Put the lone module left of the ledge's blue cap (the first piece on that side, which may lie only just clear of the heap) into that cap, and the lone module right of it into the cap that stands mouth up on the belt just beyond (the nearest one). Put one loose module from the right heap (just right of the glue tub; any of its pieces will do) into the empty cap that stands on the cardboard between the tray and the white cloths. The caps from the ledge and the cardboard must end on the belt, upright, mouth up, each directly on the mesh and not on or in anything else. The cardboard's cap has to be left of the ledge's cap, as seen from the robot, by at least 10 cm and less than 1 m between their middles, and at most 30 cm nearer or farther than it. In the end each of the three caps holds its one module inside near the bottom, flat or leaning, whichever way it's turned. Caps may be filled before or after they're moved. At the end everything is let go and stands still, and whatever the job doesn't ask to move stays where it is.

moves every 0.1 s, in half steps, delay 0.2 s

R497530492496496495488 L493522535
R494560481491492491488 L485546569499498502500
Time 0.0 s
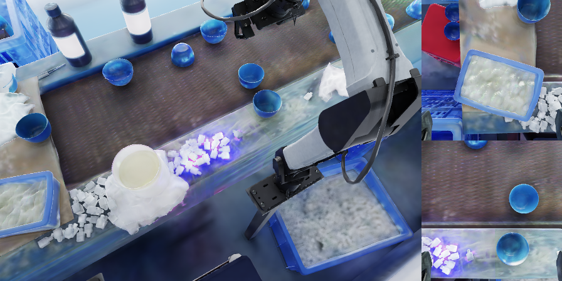C561 R525604379474587542587502550098 L374604292479590539587498549098

R490602463485488486481 L485580609496500500500
R488618453481484484487 L482598632496500498500
R487622451482482482481 L484604638496500498500
R488622453482484482487 L485604634496500498500
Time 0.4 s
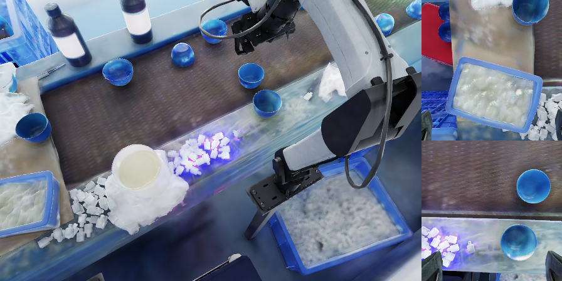C561 R523619373478593530584503554075 L374616305483592536589498546098

R485624454485484481481 L487600630496502500500
R485626454485484481487 L490600630494502499500
R484624456485486481481 L492598626492504498500
R486622457485486481487 L492590626492504498500
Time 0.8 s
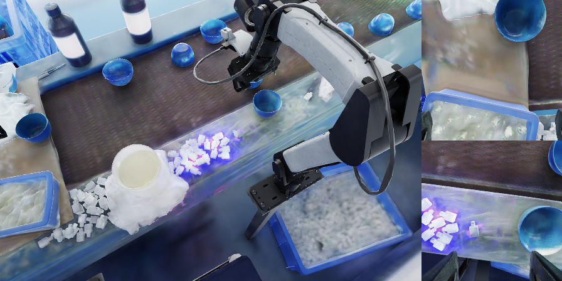C561 R521642363486598514578502563050 L374636325489595529591498542098

R488610462484488483493 L493574615496504498500
R491600464484490483500 L492566604496502498500
R495566475488494487500 L495542572
R500540478491496491500 L493524548500500500500
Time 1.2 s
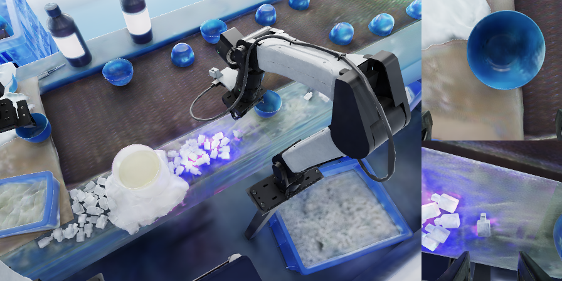C561 R520661355495600503571501570038 L373653344492597523592498538098

R504516488496500494500 L499506520
R505508489496500495500 L498498513
R507506490496500495500 L500498504
R510506489494500495500 L500500504
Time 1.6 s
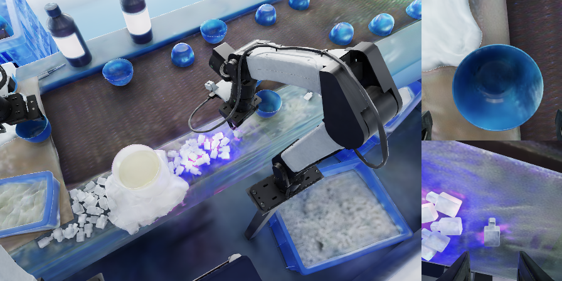C561 R519666353497600501570501571038 L373656349492597524593498538098

R511506488495500493500
R511504488495500493500
R511504488494500495500
R508502488496500495500 L504504497
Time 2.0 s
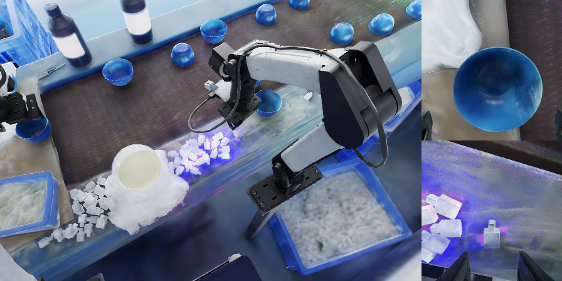C561 R518666354497600501570501571038 L372655350492597525593498538098

R507502490 L503504495
R505500494 L502502496
R502500496
hold
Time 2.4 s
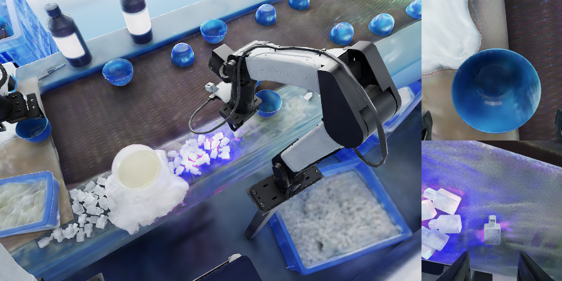C561 R519667352499600500570501571038 L373656350492597524593498538098

hold
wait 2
R501528503504502502500 L502516510502500501500
R502554505504502505500 L503534520504502502500
R502558505504502505500 L502542521
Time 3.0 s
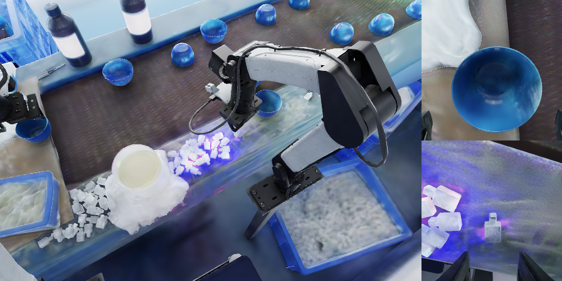C561 R520667352500600499570501571038 L373656349492597523592498538098

R494544512506502505500 L501546516
R488526519508500506500 L500546509
R490520515506502505500 L496544507
R494512512 L497538505500500500500
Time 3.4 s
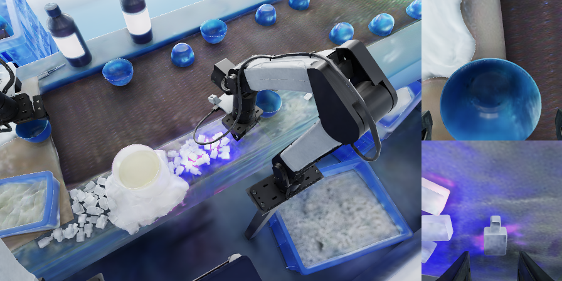C561 R522675349501600497570501571038 L373660352492597524593498537098

R494506512 L499536502498500499500
R492502512 L501528498
R493500510 L500520496
R495500511 L501516494
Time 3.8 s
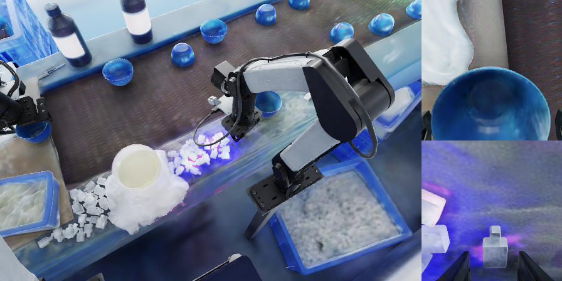C561 R522677350501600498570501571038 L373665353492597524593498537098

R495500509 L501516494
R495500509 L501516494
R497500505 L501514494
L500510496
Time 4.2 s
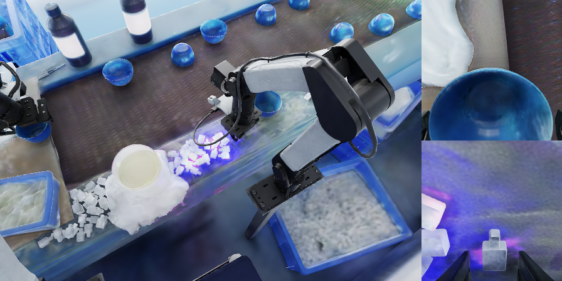C561 R521677350500600499571501571038 L373666353492597524593498537098

hold
hold
hold
hold
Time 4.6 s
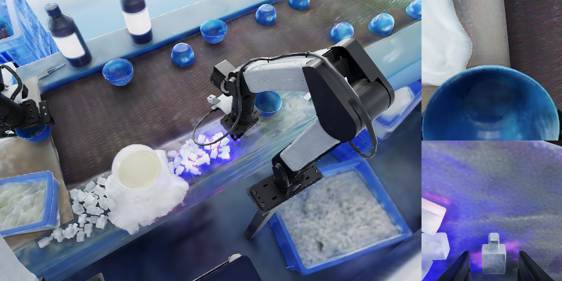C561 R521677351499600500571501571038 L373667353492597523593498537098

hold
hold
R500500500498498499472 L502498501500500500482
R500502500498498499472 L502498501500500500482
R500502500500498500486 L500498500500500500490
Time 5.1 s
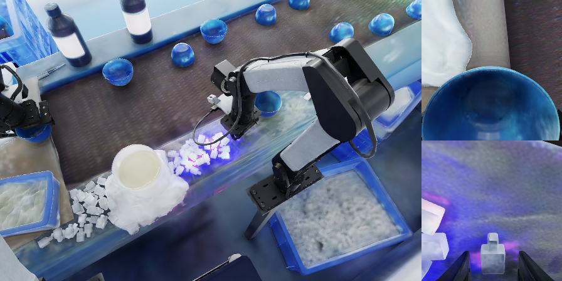C561 R521677351499600500571501571024 L373667353492597524593498537091

R500500500500500500494
R502494496498500499494 L502494496
R504490493496500498495 L503490495496500498500
R509452487494500495504 L528472498496506498506
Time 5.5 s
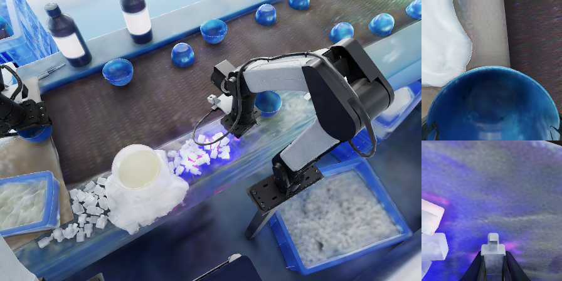C561 R521677351500600499571501570016 L373667353492597524593498537085

R517414480490500493490 L555452503498512499500
R520374514498514499490 L605454518502524501500
R524356546506528505504 L644458531505534503500
R565400576504560502500 L663458532508538502500
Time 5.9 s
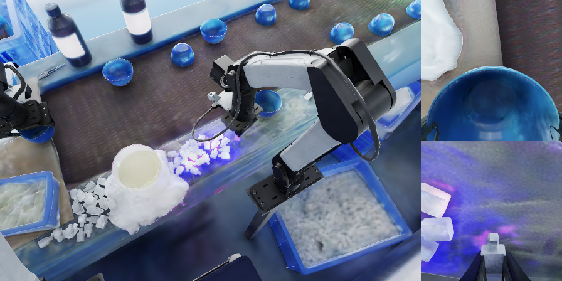C561 R521668352500600498572501569016 L380667352495598520594498533085

R601452588496582498500 L665462524506538501500
R609494581490586497490 L655466518506534501500
R592506579492576498490 L649470516504534500500
R548506551498546499504 L647470517504532500500
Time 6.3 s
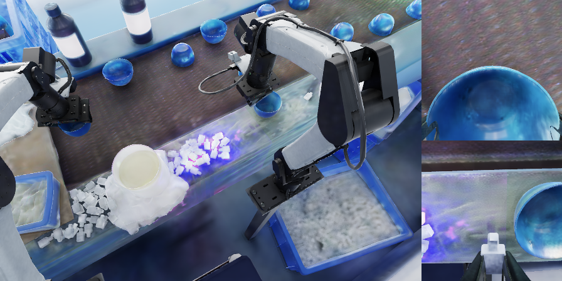C561 R535657368499600501594501535016 L409666357499598521600499509085

R520508531502524501500 L647470519503532499500
R505504512503510499500 L650476532507534499500
R501502507503504499490 L651496534504534500500
R500500504 L612536528503524499500
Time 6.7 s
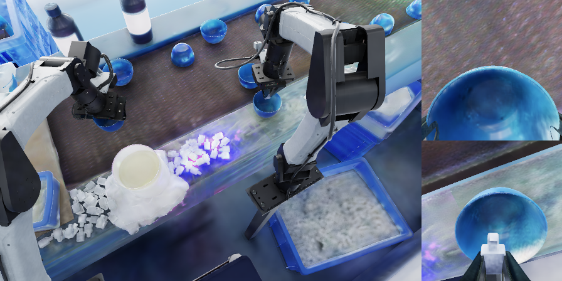C561 R541658374499600498599501517016 L432662360504597524600498491085

R500500504502502501504 L574564522503516499500
L530570511500508500500
L503566511
R499500502500502500490 L496550507500500500500
